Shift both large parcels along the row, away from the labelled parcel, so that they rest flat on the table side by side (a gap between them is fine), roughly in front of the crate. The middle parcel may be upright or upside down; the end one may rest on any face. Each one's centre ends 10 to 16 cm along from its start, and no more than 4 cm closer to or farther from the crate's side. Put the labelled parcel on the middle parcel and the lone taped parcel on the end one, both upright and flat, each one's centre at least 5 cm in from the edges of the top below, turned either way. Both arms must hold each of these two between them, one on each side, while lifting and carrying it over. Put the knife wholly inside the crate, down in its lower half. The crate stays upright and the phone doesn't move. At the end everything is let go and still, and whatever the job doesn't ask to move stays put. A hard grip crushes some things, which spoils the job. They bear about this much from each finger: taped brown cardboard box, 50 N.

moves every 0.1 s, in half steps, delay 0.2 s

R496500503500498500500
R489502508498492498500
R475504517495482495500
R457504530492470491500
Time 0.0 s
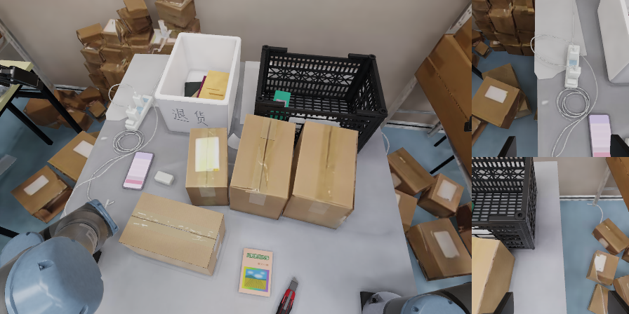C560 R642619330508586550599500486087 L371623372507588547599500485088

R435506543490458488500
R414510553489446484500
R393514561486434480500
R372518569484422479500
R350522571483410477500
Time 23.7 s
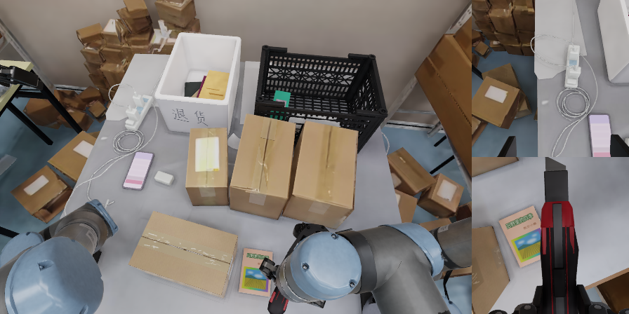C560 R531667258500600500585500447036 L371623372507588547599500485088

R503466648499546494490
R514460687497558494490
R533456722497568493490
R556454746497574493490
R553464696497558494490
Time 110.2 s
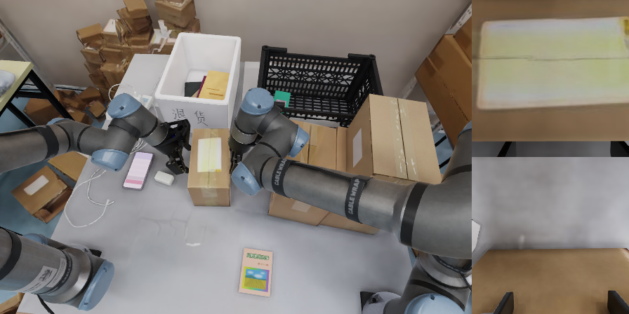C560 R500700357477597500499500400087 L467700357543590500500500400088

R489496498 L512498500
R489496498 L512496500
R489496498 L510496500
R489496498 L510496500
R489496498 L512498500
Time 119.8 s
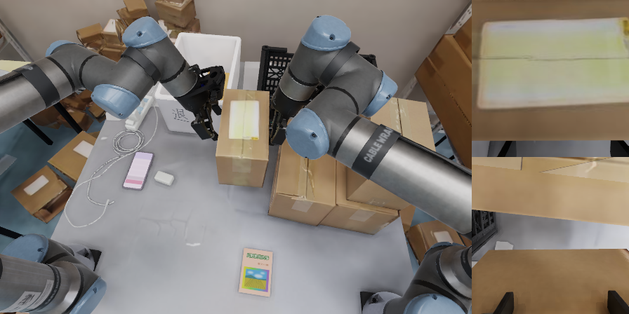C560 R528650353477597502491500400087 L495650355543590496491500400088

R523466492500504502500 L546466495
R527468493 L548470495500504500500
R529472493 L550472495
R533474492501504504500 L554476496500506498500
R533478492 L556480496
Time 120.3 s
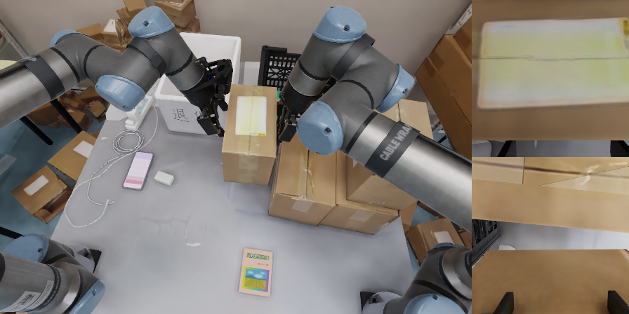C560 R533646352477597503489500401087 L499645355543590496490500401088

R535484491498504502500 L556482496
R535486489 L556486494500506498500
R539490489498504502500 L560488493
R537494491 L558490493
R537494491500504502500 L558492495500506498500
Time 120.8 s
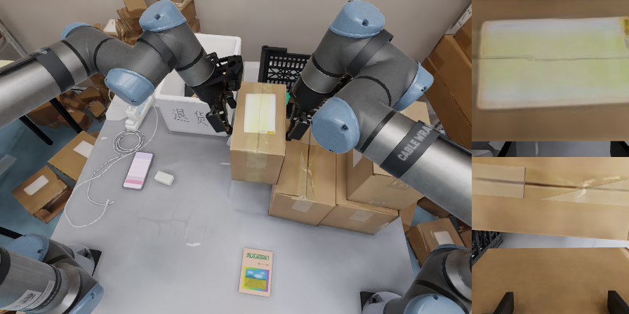C560 R539643351477597503487500401087 L505643355543590495488500401088

R537496489500504502500 L558492493500506498500
R539496489500506502500 L560494495500506498500
R537496491 L558494493500506498500
R537496491 L558494493
R537496491500504502500 L558494493502506498500
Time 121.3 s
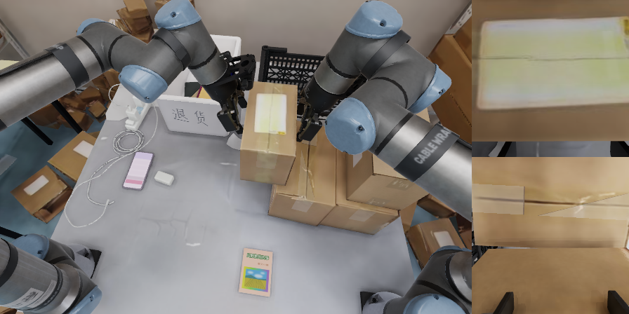C560 R546643350477597504484500401087 L513643355543590493485500401088

R539498491 L562496495502506498500
R535498491500504502500 L556496494
R537498491 L558494493500506498500
R537498491500506502500 L560494493
R541498490 L562494493500506498500
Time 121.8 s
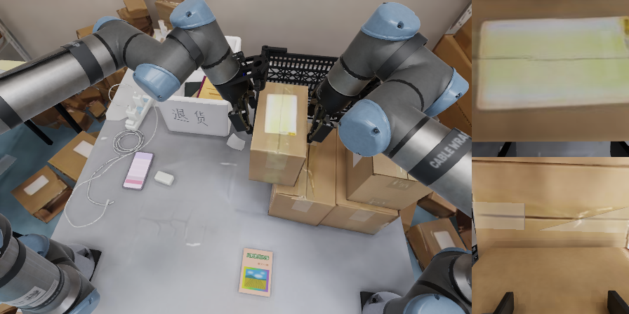C560 R552643349477597504482500402087 L519643355543590492482500402088

R535498491 L556494494
R537498491500504502500 L558496493
R537500491 L558498493500504498500
R535500491 L555498492
R533502492498502502500 L553498492500504500500
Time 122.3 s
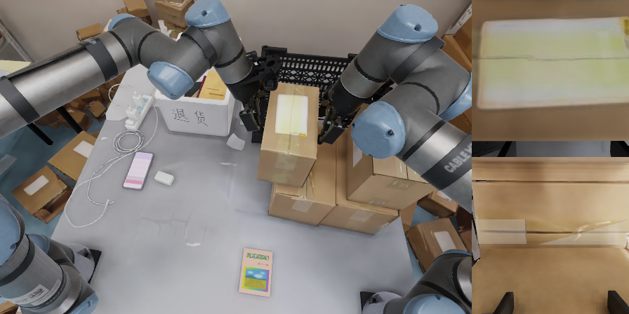C560 R558643348477597505480500402087 L526643354542590491480500402088

R525500493 L546498494
R521500494 L541498492
R519502494 L539500493
R519502494500502502500 L539500493
R519504494 L539500493500502498500
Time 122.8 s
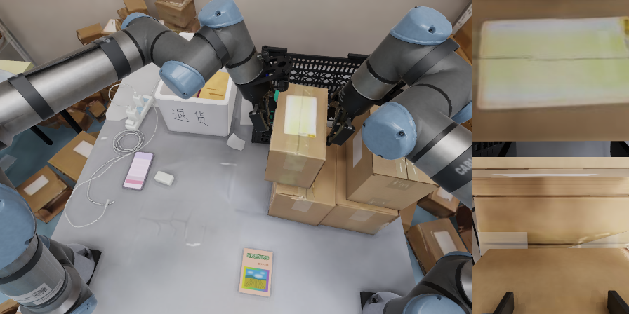C560 R564643347477597505479500402087 L531643354542590491479500402088

R517502495 L537500493
R513502495 L535500493
R514502497 L533500494
R512500498 L531498494
R506500497 L525496493
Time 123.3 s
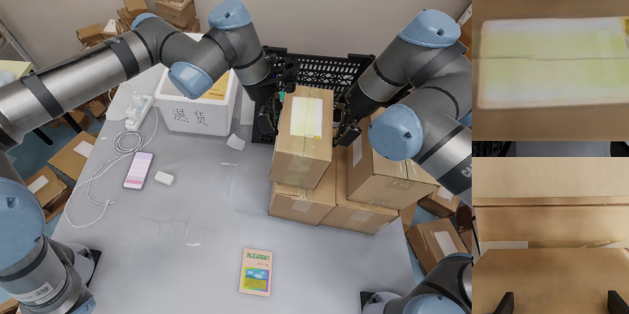C560 R568644346478597505478500403087 L535644354542590490478500402088

R504500497 L525496493
R504500497 L523498494
R502500498 L521498494
R502500498 L521498494
R502500498 L523498494
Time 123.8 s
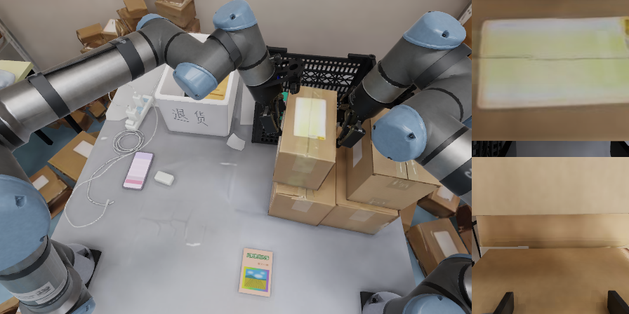C560 R570645346478597505478500403087 L537645354542590490478499402088

R502500498 L521496494
R502498498 L521496494
R500498498 L521496494
R502498498 L521496494
R500500498 L521496494
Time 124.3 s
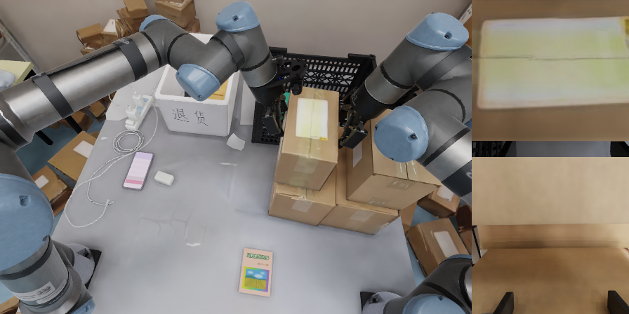C560 R571645346478597505478500403087 L539645353542590490478499402088

R500500498 L519496494
R500500498 L519496494
R500500500 L522496496
R500500500 L521496494
R500498498 L519496494
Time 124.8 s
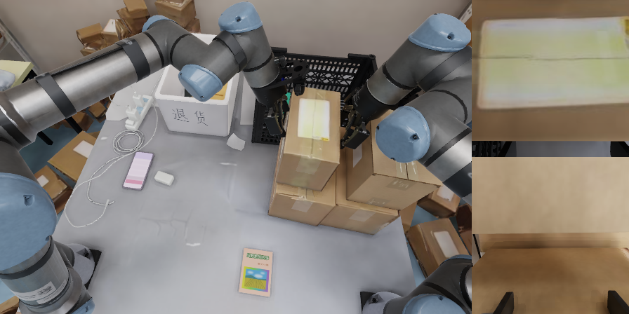C560 R572645346478597505477500403087 L540646353542590490478499402088

R498498498 L517496495
R496498499 L515496495
R494496499 L513494495
R492496500 L513494495
R492496500 L511494496
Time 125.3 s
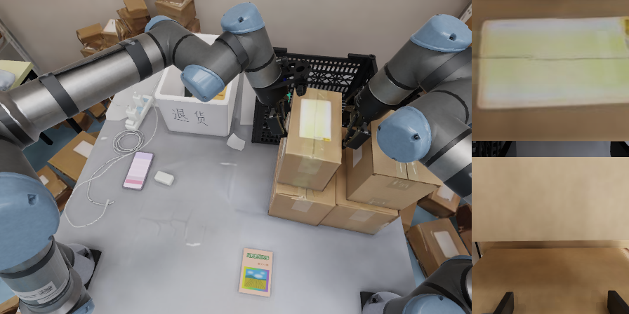C560 R573646346478597505477500403087 L541646353542590490478499402088

R492496500 L511494496
R490496500 L511494494
R489496498 L509494494
R489496498 L509494494
R489496498 L509494494
R489496498 L509494494
R489496498 L509494494
R490498500 L509494494
R490506500 L509502494
R490514500 L511508496
R490520500 L511514496
R490524500 L509520496
R490522500 L509522494
R490520500 L509520494
R490514500 L509514494
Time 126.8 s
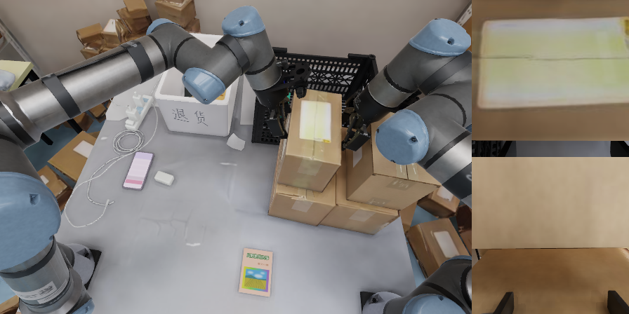C560 R574648346478597506477500403087 L541648353542590490478500402088

R490508500 L509508494
R495504497 L504502497
R503500495 L496498499
R509490494 L490488500
R517480493 L482478501
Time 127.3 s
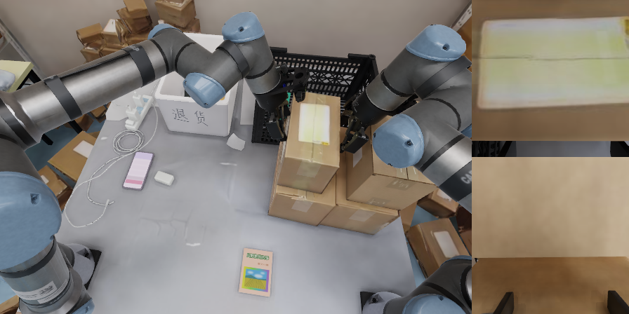C560 R574650346478597505478500403087 L541650353542590490478500402088

R517470495 L482466501
R515462495 L482458503
R511456496 L488454502
R507464497 L492460501
R506462499 L494458501
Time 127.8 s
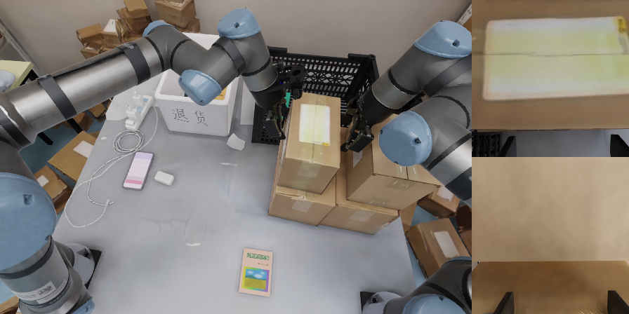C560 R575647345477597505478500402087 L539648353542590490478499402088

R506460499 L496456501
R506456499 L496452501
R504464499 L496460501
R504462497 L496458501
R504460497 L496456501
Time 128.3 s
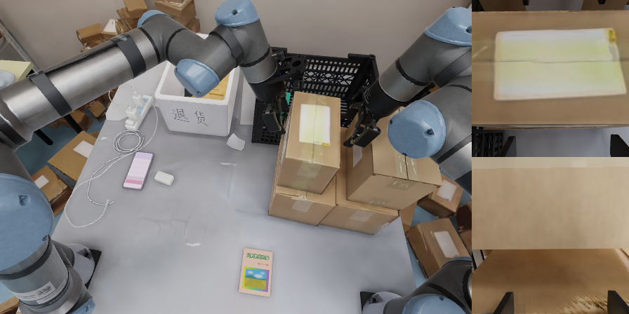C560 R576641345477597505478500402087 L539642353542590490478499402088

R504468497 L496462501
R504476497 L498470500
R504484499 L498480500
R502490500 L498486500
R502496500 L498490500
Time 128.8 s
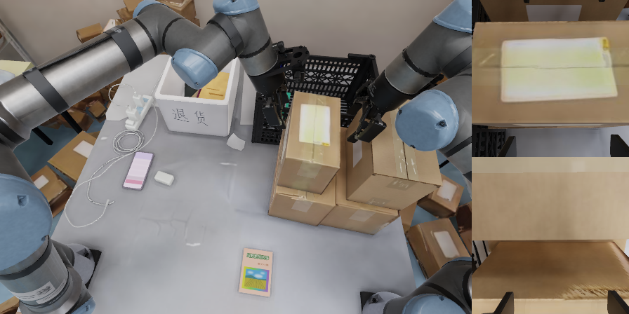C560 R576637345477597505478500402087 L538637354542590490478499402088

L498492500
L500494500
L500496500
hold
hold
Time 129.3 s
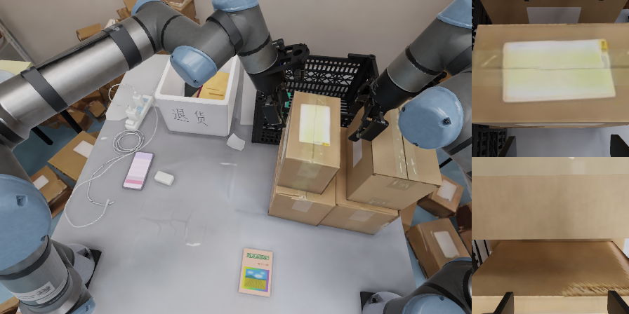C560 R577635345476597506478500402087 L538636354542590490478500402088

hold
hold
hold
hold
hold
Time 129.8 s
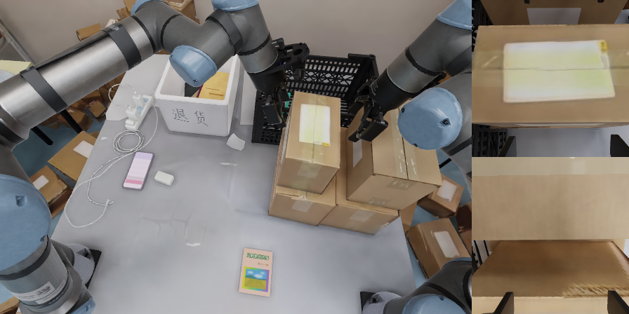C560 R577636345476597506478500402087 L538635354543590490478500402088

hold
L479490506500498500500
L421466523500490502500
L339434540501476504500
L250406547501462506500
L281420539501466506500
L236416523501458508500
L303442510501468506500
L268442490499462506500
